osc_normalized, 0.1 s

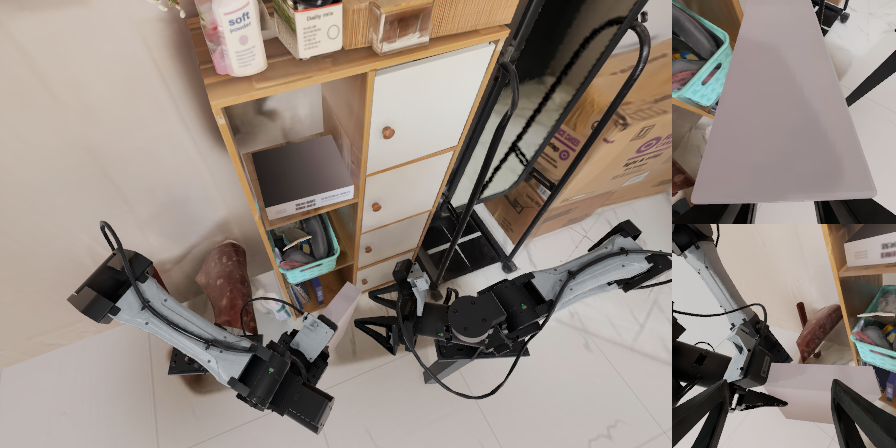R 12 -34 798, 31 91 -28, 80 -41 -44, 75. L -12 71 662, 54 -37 -76, -61 -79 -5, 40. Camera -185 25 1392, 54 -1 -84, -5 -100 -2

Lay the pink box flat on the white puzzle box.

[-0.080, -0.049, 0.041, -0.021, -0.069, 0.117, -0.54, -0.028, 0.032, 0.105, -0.037, 0.027, -0.097, 1.00]
